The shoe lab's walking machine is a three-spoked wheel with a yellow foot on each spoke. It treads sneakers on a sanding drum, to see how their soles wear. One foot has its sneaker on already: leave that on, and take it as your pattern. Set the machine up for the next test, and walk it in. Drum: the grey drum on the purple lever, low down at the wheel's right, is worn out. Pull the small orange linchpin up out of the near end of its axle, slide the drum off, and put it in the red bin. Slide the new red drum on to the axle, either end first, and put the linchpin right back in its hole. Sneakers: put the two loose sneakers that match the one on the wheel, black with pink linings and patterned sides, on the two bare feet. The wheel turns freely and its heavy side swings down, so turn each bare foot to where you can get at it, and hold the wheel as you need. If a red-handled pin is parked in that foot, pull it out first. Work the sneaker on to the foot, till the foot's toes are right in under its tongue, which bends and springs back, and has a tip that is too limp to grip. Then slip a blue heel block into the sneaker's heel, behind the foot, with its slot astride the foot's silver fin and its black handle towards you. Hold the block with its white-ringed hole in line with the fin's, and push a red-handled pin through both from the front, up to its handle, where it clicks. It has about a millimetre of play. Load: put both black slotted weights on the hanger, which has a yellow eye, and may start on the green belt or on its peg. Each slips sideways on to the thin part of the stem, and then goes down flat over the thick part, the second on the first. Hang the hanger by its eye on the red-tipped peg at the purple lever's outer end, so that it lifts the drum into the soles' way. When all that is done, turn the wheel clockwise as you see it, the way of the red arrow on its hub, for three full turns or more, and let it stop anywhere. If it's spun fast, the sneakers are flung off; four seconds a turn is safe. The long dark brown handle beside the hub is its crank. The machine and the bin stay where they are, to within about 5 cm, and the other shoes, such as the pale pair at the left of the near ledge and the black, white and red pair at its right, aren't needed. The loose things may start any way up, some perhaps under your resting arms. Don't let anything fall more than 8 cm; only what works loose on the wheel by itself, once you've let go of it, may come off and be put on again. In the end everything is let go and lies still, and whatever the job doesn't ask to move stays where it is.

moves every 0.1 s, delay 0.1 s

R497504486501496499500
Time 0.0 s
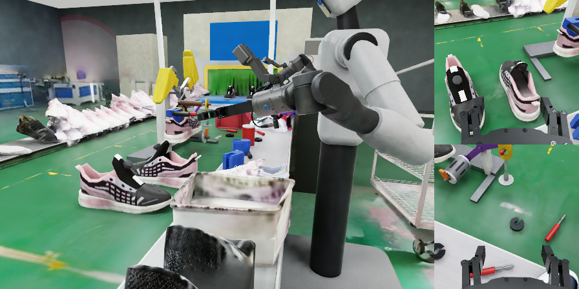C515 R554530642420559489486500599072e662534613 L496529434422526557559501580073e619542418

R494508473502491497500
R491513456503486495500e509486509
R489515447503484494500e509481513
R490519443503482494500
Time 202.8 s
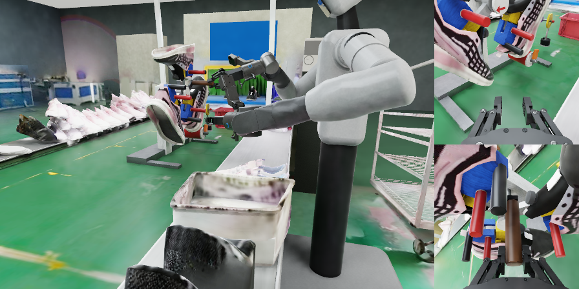C515 R491514550406533493522577560020e595530613 L497542498459514590591501541027e585507393

R499499501500500500480
R499499502500501500480
R499499501
R499499501
R499499501
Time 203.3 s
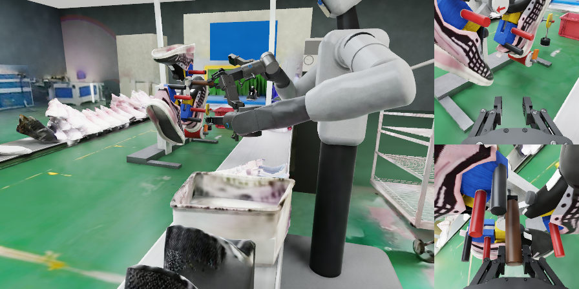C515 R491514550406533493522577560020e595530613 L497542498459514590591501541027e585507393

R499499501
R499499501
R499499501
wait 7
R500502503
R501504505
R502511508
R503516510
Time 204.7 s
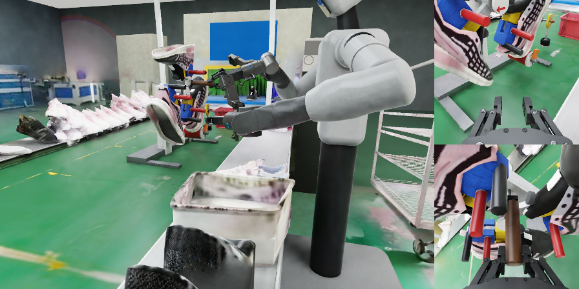C515 R491515550406532493521577560020e596530614 L497542498459514590591501541027e585507393

R503522510
R502524508
R501526505
R500527502
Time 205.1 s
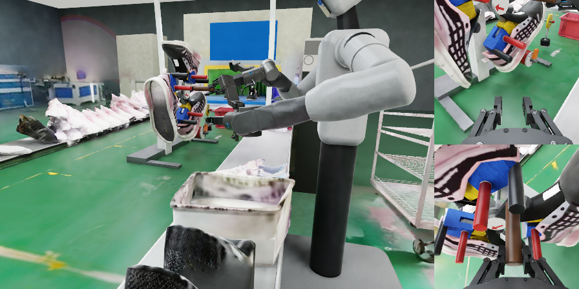C515 R492521553405531493521577560020e601532615 L497542498459514590591501541027e585507393

R498527498
R497527495
R496524492
R495521490
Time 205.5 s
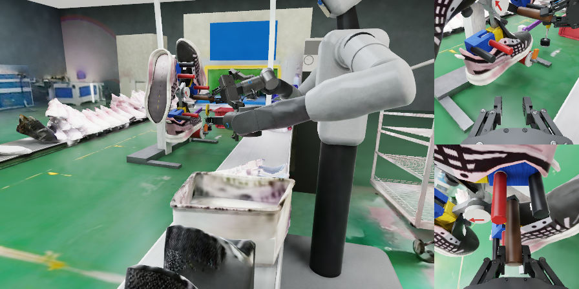C515 R491531551406532494522577560020e603535614 L497542498459514590591501541027e585507393

R495517488
R494515486
R493513484
R493510483
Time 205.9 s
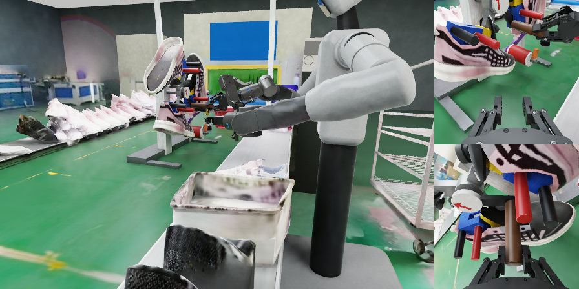C515 R490538546406533494523576560020e602538610 L497542498459514590591501541027e585507393

R492507482e494510482
R492505482e493509481
R492501481
R491499480
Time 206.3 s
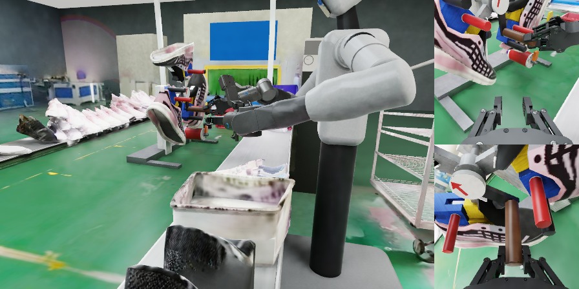C515 R487541538406533494523576560020e598541603 L497542498459514590591501541027e585507393

R492496481
R492493481
R492490482
R492488483e490501482
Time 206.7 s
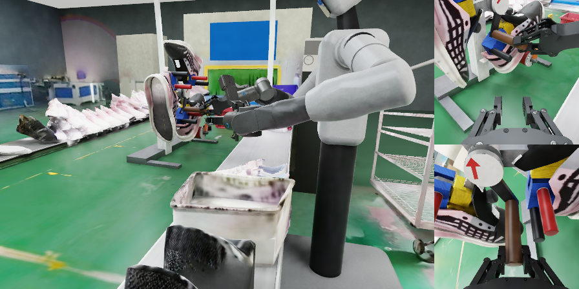C515 R484540530406533494523576560020e593541596 L497542498459514590591501541027e585507393

R493485485e490501483
R494483487
R495481489
R495479490
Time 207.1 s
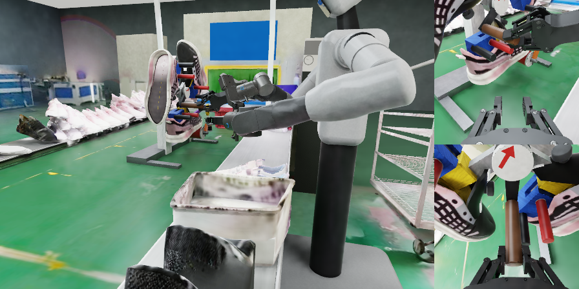C515 R482534524406533494523576561020e589541589 L497542498459514590591501541027e585507393

R496476492
R497474494
R498472497
R499470499
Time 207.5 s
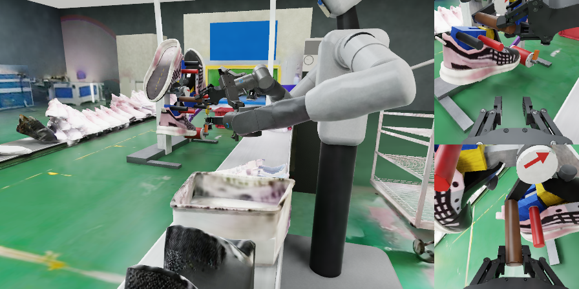C515 R481528521406535494524576561020e584538586 L497542498459514590591501541027e585507393

R500470503
R501471506
R502474510
R503476512
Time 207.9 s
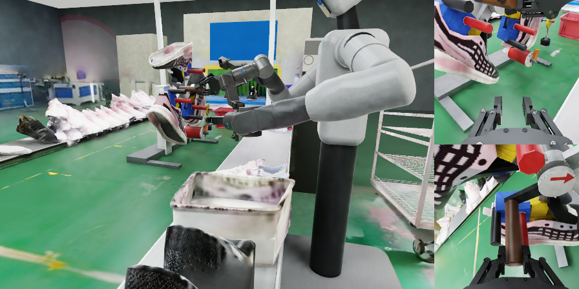C515 R481519522406534493523576561020e581535586 L497542498459514590591501541027e585507393

R504475515
R505478517e497490516
R506483518e500491519
R506485520
